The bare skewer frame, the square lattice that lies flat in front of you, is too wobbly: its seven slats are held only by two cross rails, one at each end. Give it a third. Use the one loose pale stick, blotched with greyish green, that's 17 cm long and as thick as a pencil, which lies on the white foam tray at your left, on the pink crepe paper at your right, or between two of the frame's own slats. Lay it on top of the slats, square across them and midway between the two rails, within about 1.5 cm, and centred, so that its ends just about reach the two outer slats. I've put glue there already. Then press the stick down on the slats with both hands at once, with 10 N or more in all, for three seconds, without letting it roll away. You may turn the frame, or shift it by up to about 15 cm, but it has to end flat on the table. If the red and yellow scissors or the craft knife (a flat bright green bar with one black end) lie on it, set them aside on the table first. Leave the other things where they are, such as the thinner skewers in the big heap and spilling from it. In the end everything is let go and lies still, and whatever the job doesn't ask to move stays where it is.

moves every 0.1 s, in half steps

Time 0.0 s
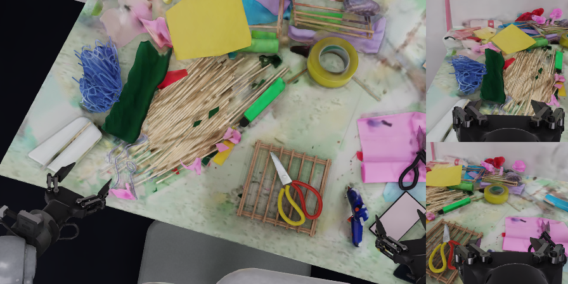C576 R599783283488558581599502514090e595713134 L438782305535558573591498458090e414738163

R478514504488494498462 L481514507491504506460
R457528507475490494462 L460530513483510509460
R436526519472484492473 L443536522480512513460e394472568
R429526522471480495491e631510594 L436542521478512514464e389456575
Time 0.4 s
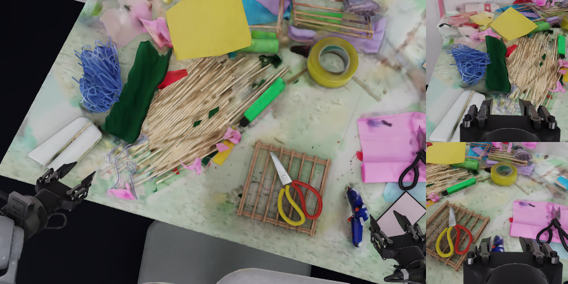C576 R592790283486573567598502518052e607715142 L431788308536569563588499452042e400735173

R451512520483486497500e606484576 L459528511486508510476
R450516516483482493500 L457530509485506509488
R441532510470484493500 L452536514480512511500e407426578
R451520508481482493500e619430643 L459528511485508509500e425426563
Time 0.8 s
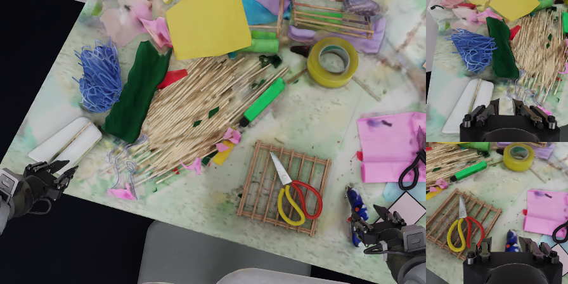C576 R583794286484582554597503524051e632708166 L422794311535578552584498446025e384725186

R449524508483480493500 L455530509486508510500
R446538503475486494500 L447540509480510513500
R459520511485486494500 L459528511486506512500e456448564
R462520514490486491500e534428669 L461530508486506510500e460440567
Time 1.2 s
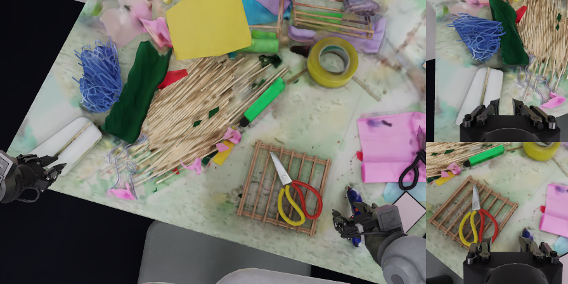C576 R575799286483589543595503531051e645700191 L415799313532584543582499442025e375715197

R449532512489492494500e516408720 L449538510480512515500
R458530501489488492500 L456526513488508512500
R465528498489488492500 L463526508487506510500
R462526504491492495500 L464530504486508510500e482456566
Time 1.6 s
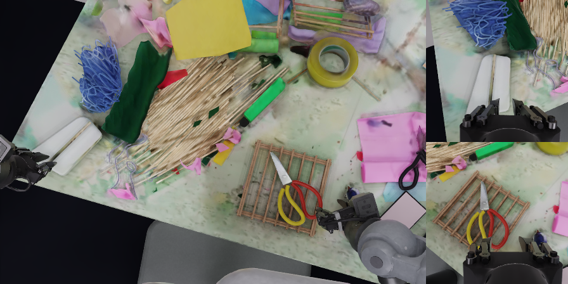C576 R566805289484592536594503533051e645686226 L407806316527591531577499436025e369707212

R461526506491490495500 L461526510487508510500e485454567
R470520501493492497500 L470520505491504508500
R476516504495494497500 L476514504493502507500
R480514501493498497500 L482514503493502505500
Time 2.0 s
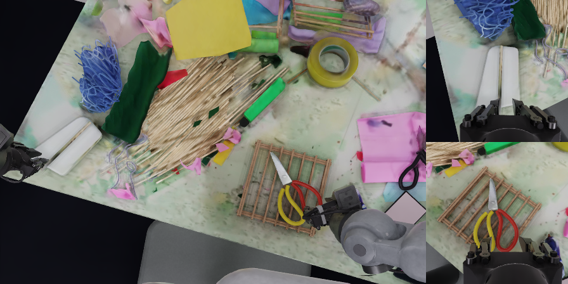C576 R560809289485594531593503536051e641684242 L402809317523594525575499433025e367701221

R482512503 L484514501493504505500
R484510503498496498500 L486512500494502503500
R488510500 L488510500496502503500
R488506502498498498500 L488510498496502503500e499484520
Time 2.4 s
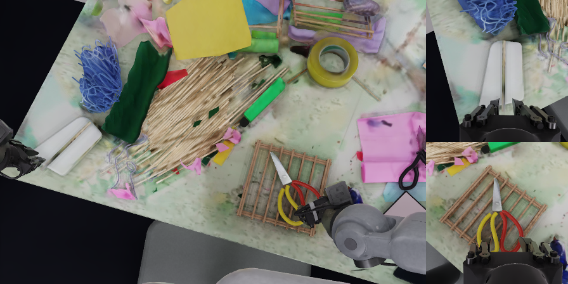C576 R558810290485594529593503538051e638684248 L400811318521595522574499432025e367700225

R490506500 L490510500496502503500e500482522
R488506502498498498500 L488508502496502503500
R490508500 L490506504496502503500
R494504501 L494502503
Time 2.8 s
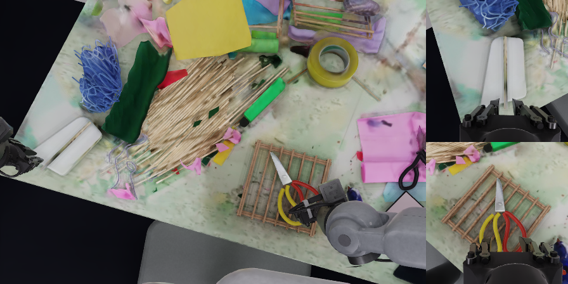C576 R556811290486595528592502538051e636684253 L398813318520596519573498431025e367697229

L496502501
L498502498
hold
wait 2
R495522505 L505520503
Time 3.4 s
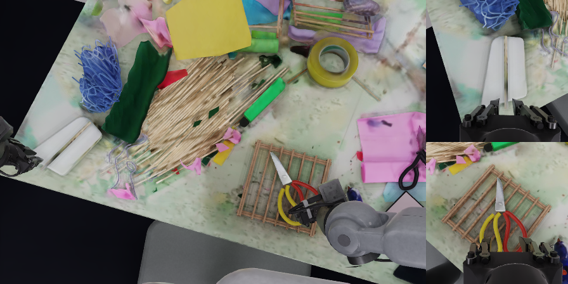C576 R556812290486595528593502538051e635685254 L398813319520596519572498431025e367697231

R491540510 L510538509
R487554510 L513552508
R487558510 L511558508498498502500
R489548508 L507552505
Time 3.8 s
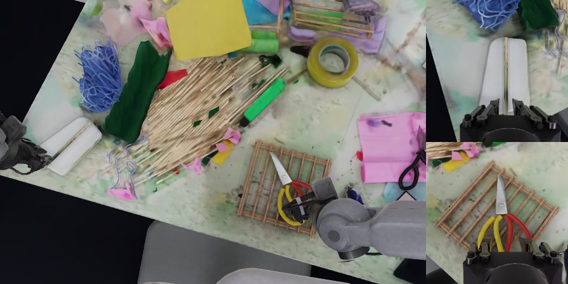C576 R554822293486595528593502538051e632690261 L401823322520596519573499431025e368695242

R493538505 L504544501
R493530505 L500534502
R495526505 L502526502
R496514503 L498518500500500500482
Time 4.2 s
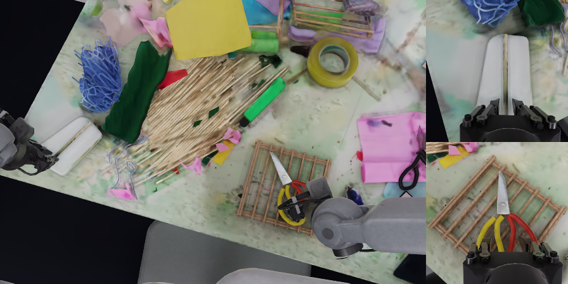C576 R553827294486595528592502538051e629694264 L402829322519596519573499432025e370694249

R498506502 L498514498500500500482
R498502502500500500471 L495508497500498500482
R498500502500500500471 L495504497500498500493
R498500500500500502480 L495504497500500500494
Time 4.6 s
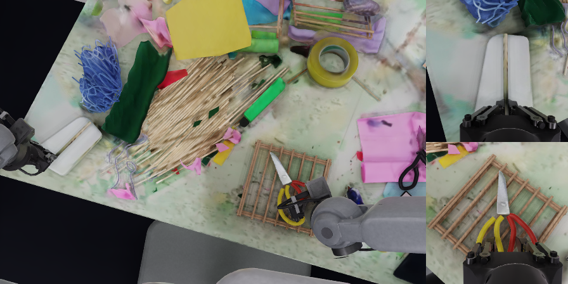C576 R553828294486595527592502538038e629694265 L403830323520596519573498432007e370694250

R498500500500500502485 L495504497500500502494
R502500500500500500485 L495504497498500502494
R502500500500500500485 L495504497
R502482500 L495486495
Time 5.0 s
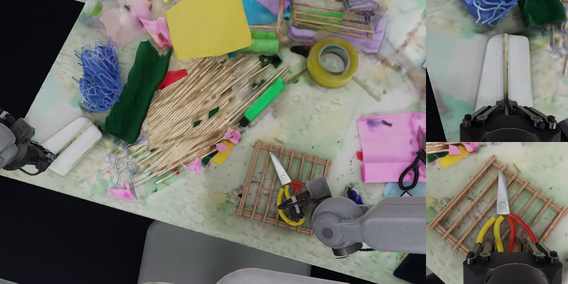C576 R553828294486595527592503538038e629693264 L402830322519596518573499431007e370694249

R500464500 L493470493
R499446504 L497450496
R497436507 L500438502
R497440509 L503442504
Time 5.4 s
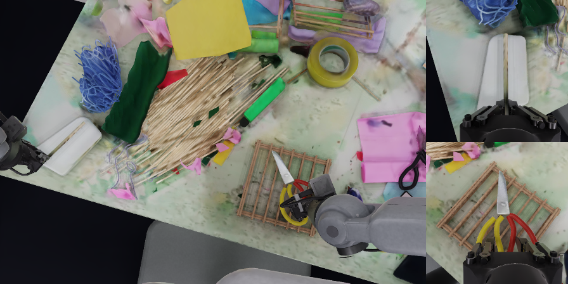C576 R553820293486595526592503538038e631689261 L400822320518597517573498432007e368695241

R497446507 L503450504
R497468507 L503472504
R497486507 L503490506
R498496502 L502498502
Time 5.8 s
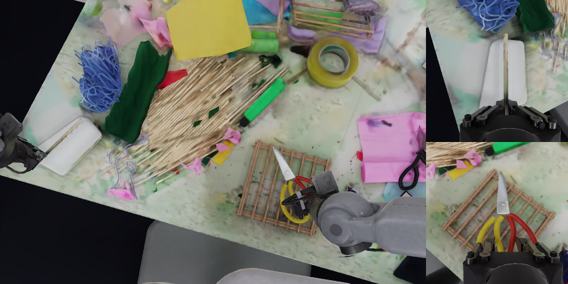C576 R553813294486595527592503538038e633685258 L401816320519597518573499432007e367696236

L500498502
L500498502
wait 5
R508502525500484500490
R516504550500470500490
R533504576502468498490 L522498498500504500494
R535504577502466498490 L544496497500510500494
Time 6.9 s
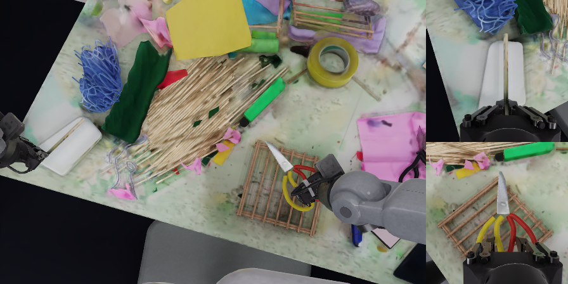C576 R555814303479595523581504558038e633681258 L403815321519596518572499430007e367696236

R525502553502482498490 L538496498500508498494
R525504551502480498490e472460529 L542498495500510500494
R519508556500466500490e460452541 L556498493500512500494
R527502554503478495490 L547500490500510500494
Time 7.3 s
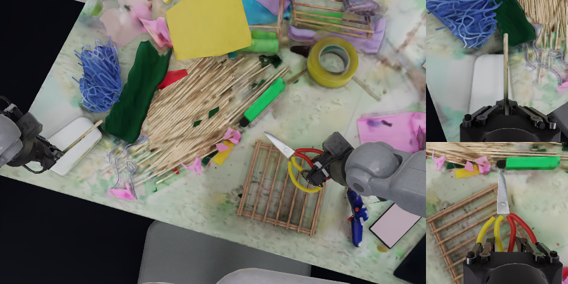C576 R558814313475595519570504572038e628675262 L413814321521596518566499425007e368695239

R525502553501478496490 L542502487498510500494
R522506557498466498490 L555502487498514500494
R525504553502480498490e465476532 L545500491500510498494
R523504553504480497490e463480534 L543502489498510500494
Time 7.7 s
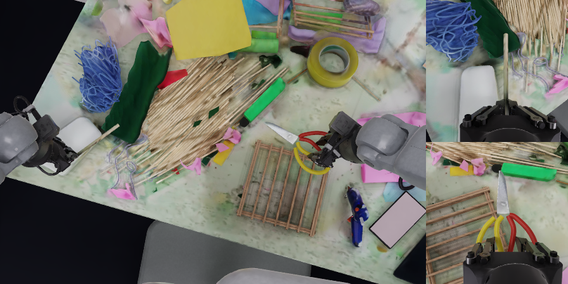C576 R561815322473595516558503582038e624672267 L421814319522596516561499421007e368694242

R523508555500466498490 L555502489498512500494
R523504551501478496490 L545500491498510500494
R522508549501478496490 L541502489498510500494
R521510553498466498490 L555502489500512500494
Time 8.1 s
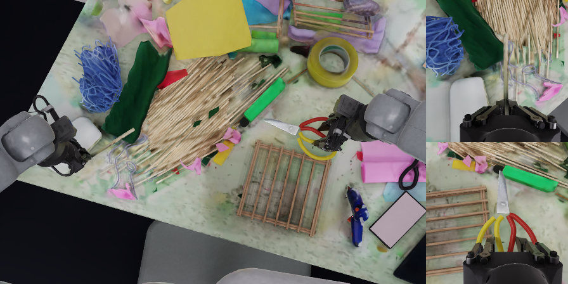C576 R564815332470595508537503593038e617671273 L431813318523596514555499416007e370693249

R524508547500478498490 L545500489500510500494
R519516541502478498490 L543502489498510500494
R515526540500466498490 L556502493498512500494
R520542547500474498490 L571498490498516500494e525476565
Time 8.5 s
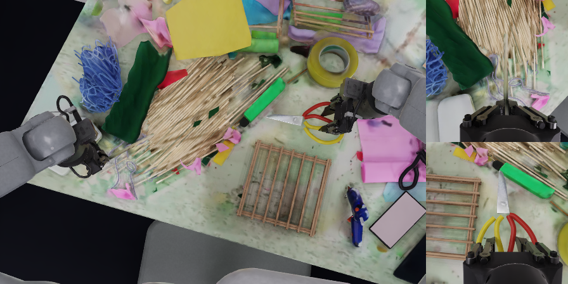C576 R568817340469595503519503598038e612674279 L440813317524596512549499413007e372692255

R517556542500486498490e473560533 L569500489500516500494e529470568
R509566519500494498490 L567500489500518500494
R501566508 L564502485498516500494
R498554500 L567502489498516500494
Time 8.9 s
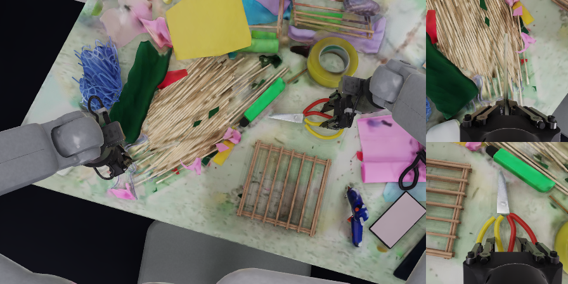C576 R570829346470595502513502599038e608685284 L456813315525596509537499407007e379687270

R498542500 L569502489500516500494e548474573
R496522501500500500514 L569502491500516500494e557468576
R498510498500500500514 L563504488498516502494
R498502500500500500511 L563504490500516502494
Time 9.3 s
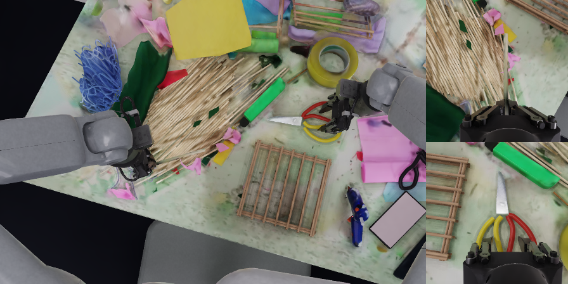C576 R570833346470595502513502599049e607688285 L470813314526596506526499404007e390683284

L565504489500516500494e565480562
R498472500 L567504489498516500494e573474565
R498442500 L560506494500516502494
R501452504 L534504498500508500494
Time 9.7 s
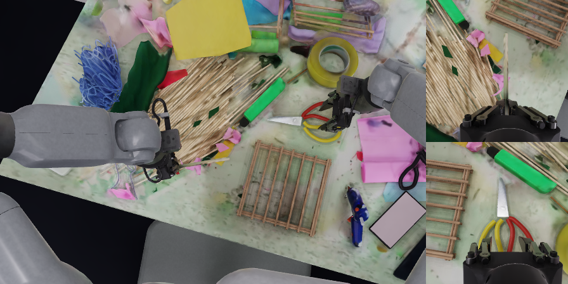C576 R569827346470595502513502599051e608684284 L483813312527596503516499401007e402680295

R503452493500498500460 L534504494500508500494e552478534
R500444478498498500460 L544504495500510500494e572470543
R500440486500500500470 L538504498500510502494
R498454476502484498489 L540506497500510502494
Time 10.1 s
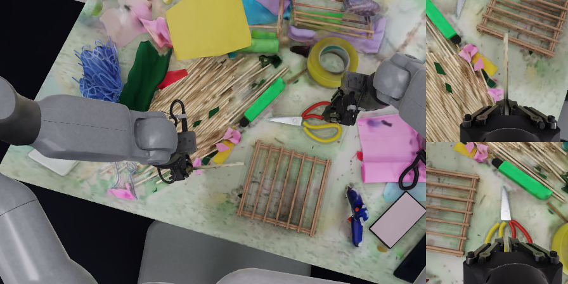C576 R569817343470595500510503599011e610676280 L492814311527596501509499400007e413676302

R496466462501466494500e508468487 L558506495500514502494e579486536
R494476452501462494500e502470489 L570506493500516500494e595480537
R488480451501462496500 L562506498502516502494
R494488448501462494500 L558508497500514502494
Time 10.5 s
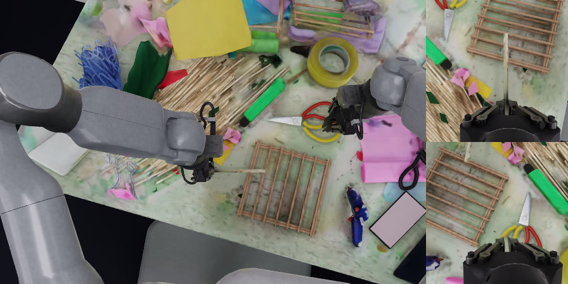C576 R568812333475597494483502598010e610669278 L505814309527596499498499400007e429674308

R490488451501460492500 L565508491498514500494
R489488447501460494500 L568508493500514500494e584496519
R487488443501460494500 L568508493500514500494e585496514
R490488439501462494500 L562508496500516502494
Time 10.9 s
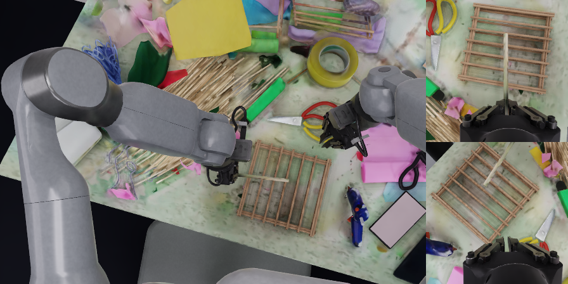C576 R566810324481598489458502591010e608664278 L518815307527596495488499401007e443674311

R487486435503462495500e504472485 L564510498500514500494
R490486437503464495500e507474483 L562510496500514500494
R487488443502472498500 L550508496500512500494
R489490455502478498500 L540506499502508500494
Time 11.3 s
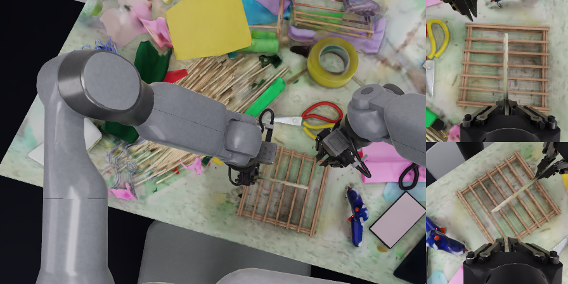C576 R563808311488598488436502576010e608658275 L531817306526596493478499403007e454677312

R495494470500486498500 L524504498e511518502
R498494476500490498500 L518504497500504500494e505518503
R498496478502490498500 L518506497
R496496478500490498500 L518504499500504500494
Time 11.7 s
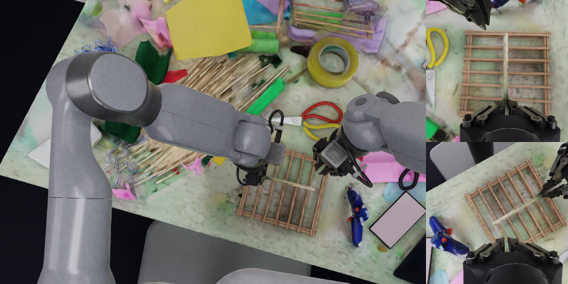C576 R562807306490599487430502571010e608656274 L535817306526596492475499403007e457679313

R499496482500492498500 L513504496
R500498486500492500500 L512504498500502500494
R500498486500494500500 L510504496498502500494
R500498488500496498500 L510502496
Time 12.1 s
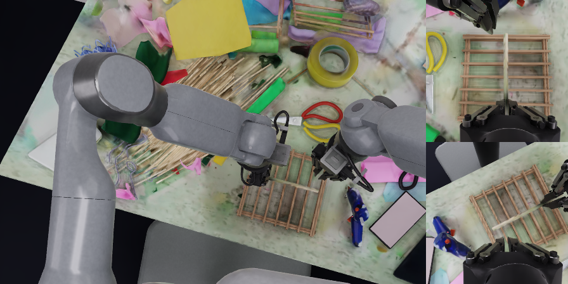C576 R562806304491599487426502567010e608655273 L537818306526596492473499404007e459680313

R500498488502494498500 L510502498500502500494e498514502
R500498488502494500500 L510504496e498516502
R501500492 L506504497
R501500496
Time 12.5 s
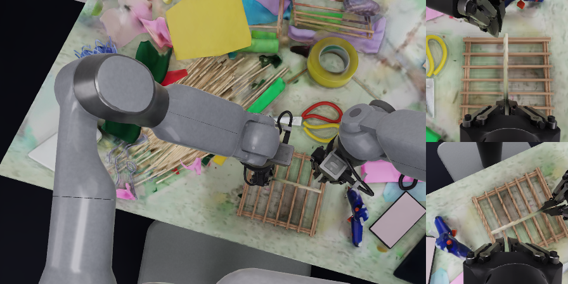C576 R562806302492599488424502565010e608654273 L538818306526596491473499404007e459682313

hold
hold
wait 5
R497526494 L502520498
R494554487 L501540496
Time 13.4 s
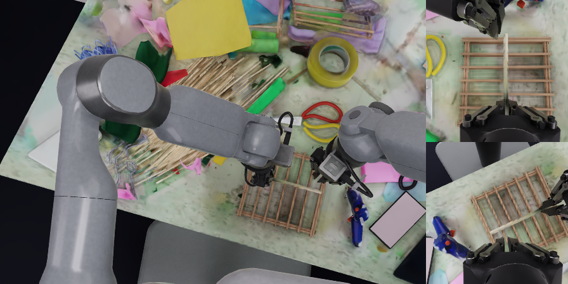C576 R562807302491599489425501566010e608655273 L539819305526596491473499404007e459683313

R492572475 L499544496
R492570475 L496534501
R495546483 L499520504e494524501
R498538490 L497516505e490524502
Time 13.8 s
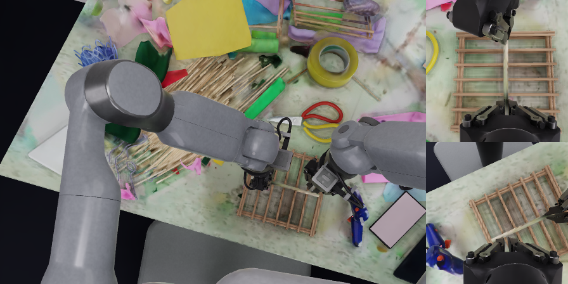C576 R560820299491599488424502566010e606664279 L539826305525596491472499404007e460689313

R500538498 L500514502
R499530496 L500512500
R499516496 L500506500500500500514
R500506500 L500502502500500500511
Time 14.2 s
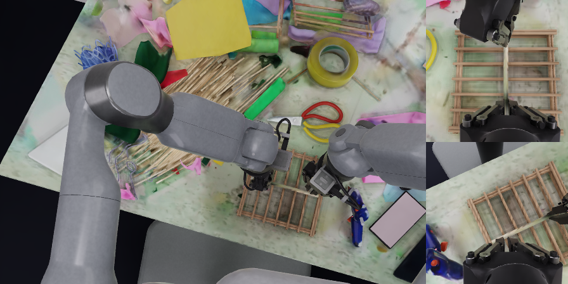C576 R560824298491599488425502566010e605667281 L539828305525596491473498404012e460691314

L500500502500500500508
hold
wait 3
L492492501505500503500
L486484502507500505500
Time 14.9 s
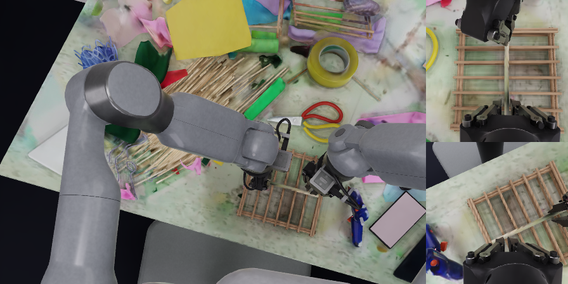C576 R560824298492599488424502565010e605667281 L538827305524597493473500404017e460690314

L488482502505500503500
L492484501503500504500
L492488503
L496488503504500501500
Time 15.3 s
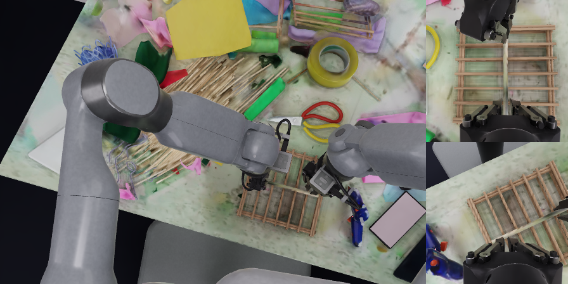C576 R560824298492599488424502565010e605667281 L536825306522597495472501404017e460687313

L494490503
L494488501502500502500
L492488503503498504500
L496492503494458503493
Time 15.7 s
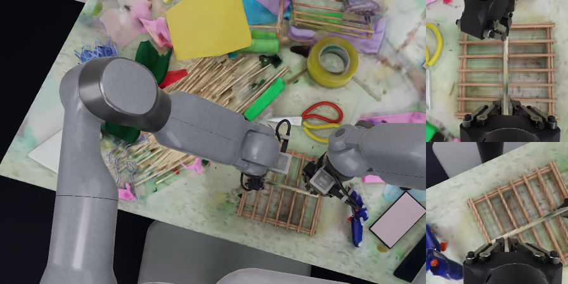C576 R560824298492599488424502565010e605667281 L534823306520598497479502402016e458687313

L500496500486420500493
L501502496482402499495e452550502
L505500495480396499500e469532499
L502498502482394499500
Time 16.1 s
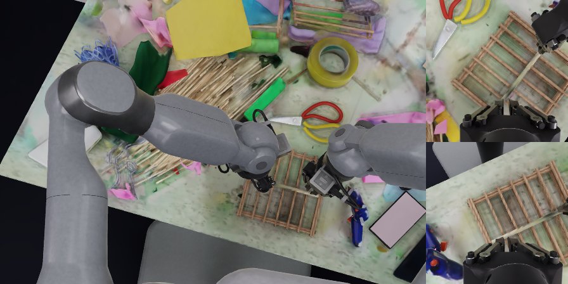C576 R560824298492599488424502565010e605667281 L535823307521598500548489413011e451695314

L496500503480394501500
L498502498502440510500e514510500
L502500502524486520500e560496504
L505496491516502514500
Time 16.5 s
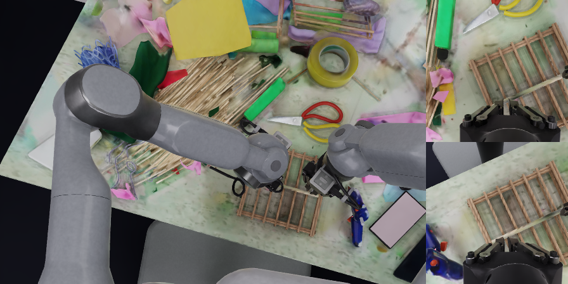C576 R560824298492599488424502565010e605667281 L534823308513599511576497436011e452698314

L499500494
L496502503
L498500500
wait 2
R500506500 L497510496
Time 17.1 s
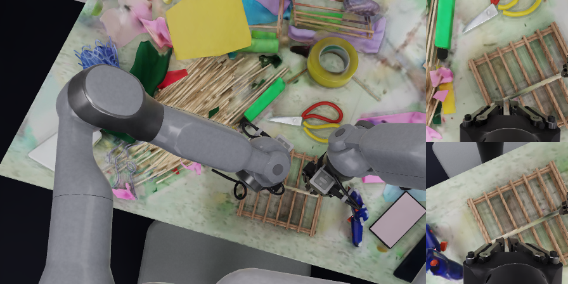C576 R560824298492599488424502565010e605667281 L534823308512599512577498436011e453699314

R500512500 L495516495
R500510498 L495514497
R500510498 L500512500
R500510500 L500512500
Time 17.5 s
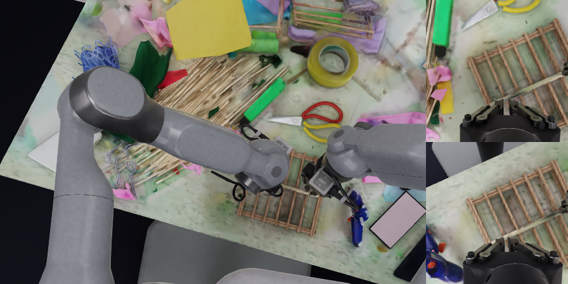C576 R560826298492599487424502565010e605669282 L533826308512599512577498436011e454700313

R500506500 L500510498e496516499
R500506500 L498508498e494516499
R502508500 L498510498
R503508495 L495512497
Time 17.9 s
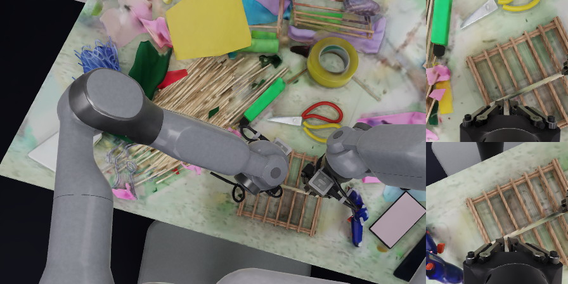C576 R560827298492599488424502565010e605670282 L533826308512599512577498436010e453702313

R505506493 L493512495
R503506493 L493510493
R503506495 L493510493
R503506495 L493510493
